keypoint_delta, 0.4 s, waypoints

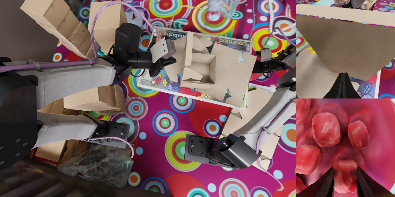R 574 733 328, 3 94 33, 100 -3 0, 29. L 58 426 230, 90 40 15, 17 -2 -98, 0. Camera 756, -7 98 20, 100 8 0

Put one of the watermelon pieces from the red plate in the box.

R501479500504501500495501500 L500500500500500501500500501
